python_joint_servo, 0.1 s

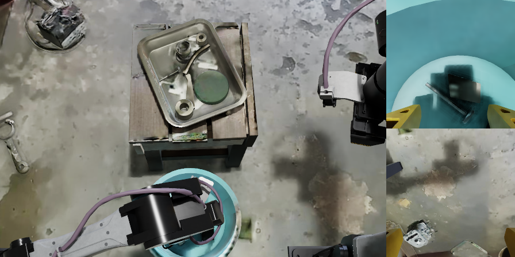R joints -3 93 81 -78 1 -81, 285 -329 493, -1 -1 -100, 98 -21 -1, 91. L joints -72 161 60 29 -21 -45, 166 -11 83, 43 -18 -88, -41 -91 -2, 55. Camera 16 -4 1201, 32 0 -95, -1 -100 0
right.servo_j([-0.059, 1.626, 1.408, -1.365, 0.014, -1.421])
right.gripper.move(0.091)
left.servo_j([-1.259, 2.804, 1.044, 0.509, -0.358, -0.778])
left.gripper.move(0.055)

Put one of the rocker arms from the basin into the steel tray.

left.servo_j([-1.267, 2.853, 1.107, 0.526, -0.401, -0.792])
